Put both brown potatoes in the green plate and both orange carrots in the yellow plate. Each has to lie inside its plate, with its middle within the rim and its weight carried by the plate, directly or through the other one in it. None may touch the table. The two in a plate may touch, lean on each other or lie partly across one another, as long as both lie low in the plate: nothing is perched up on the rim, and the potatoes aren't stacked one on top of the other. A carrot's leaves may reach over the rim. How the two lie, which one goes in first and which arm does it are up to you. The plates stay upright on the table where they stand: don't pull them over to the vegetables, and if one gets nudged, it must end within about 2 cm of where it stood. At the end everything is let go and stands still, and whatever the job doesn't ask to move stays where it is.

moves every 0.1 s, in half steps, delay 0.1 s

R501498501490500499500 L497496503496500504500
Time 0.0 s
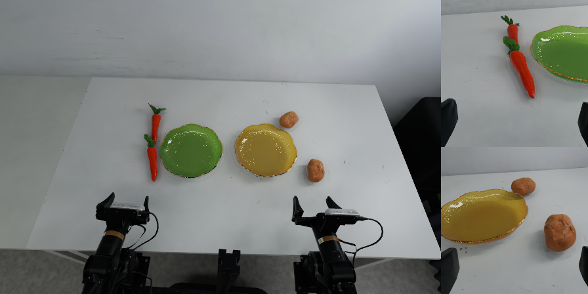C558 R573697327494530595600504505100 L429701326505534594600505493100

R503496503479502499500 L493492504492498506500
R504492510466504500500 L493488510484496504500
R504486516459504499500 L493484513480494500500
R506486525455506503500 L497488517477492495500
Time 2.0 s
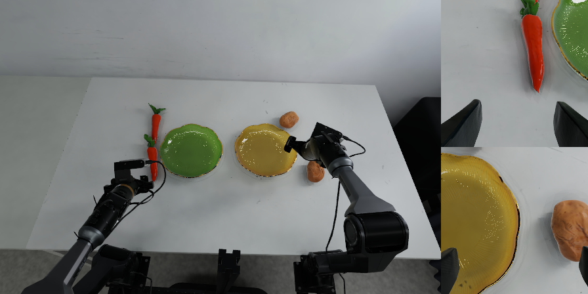C558 R574701370505591540591512461100 L429705343494575565599497512058

R502508564496514499500 L507512530490494499489
R502510569496516499500 L510516535490492499489
R501512585494520500500 L513516544489490497495
R502508564496514499500 L512512534493492499500
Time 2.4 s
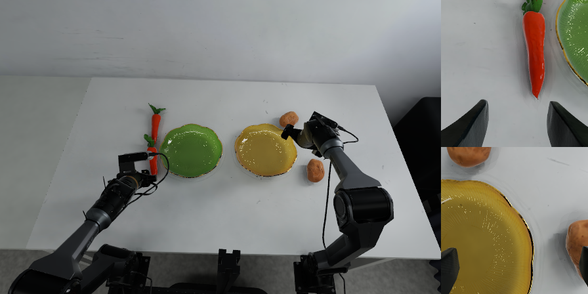C558 R574703381507593537587512453100 L430708348492580559599498517047

R502510564497516500500 L512512534493492499495
R502512569499518499500 L513514535493492499495
R502514583500520500500 L515520542492492500500
R502512561499516499500 L512516531493494501500
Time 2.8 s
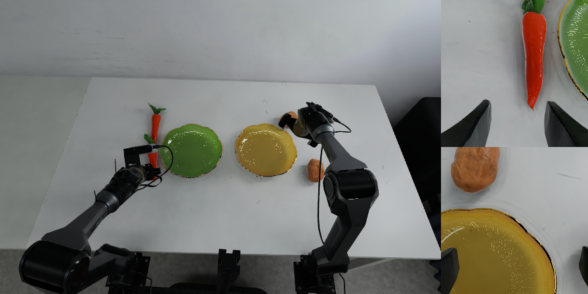C558 R574706393510593535582512444100 L432711354490583555598498521043

R502514561501516499495 L510516532494496503500
R504516568501516499495 L510518535494496503500
R504516576503518497500 L510520538493496504500
R505514561501514496500 L509514531494498503500
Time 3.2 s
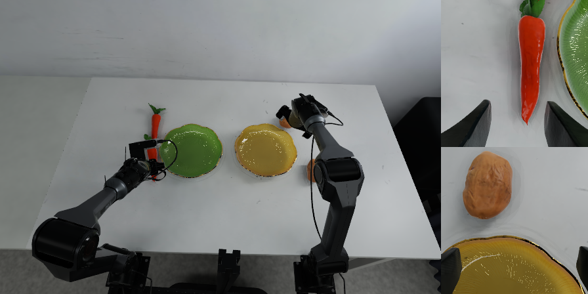C558 R573709404512593534577514437096 L433715359487585551597500524043

R506514548501512496500 L507512527
R507512541501508496500 L504510521496500504500
R506510537501506496500 L503510520
R506508531501504496500 L504508518499500504500
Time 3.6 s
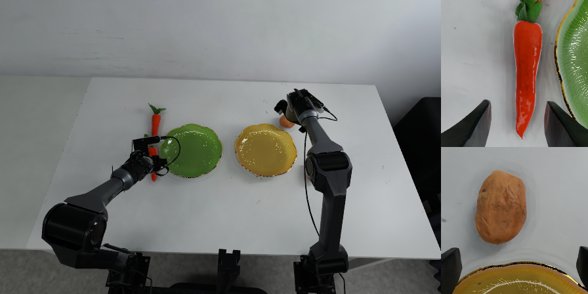C558 R573713412514593534573514433096 L434717364486586549597502524043

R506506525501504496500 L503506514
R506504523 L504504513499500504500
R506504520 L504504513
R507502518500504494500 L504504513
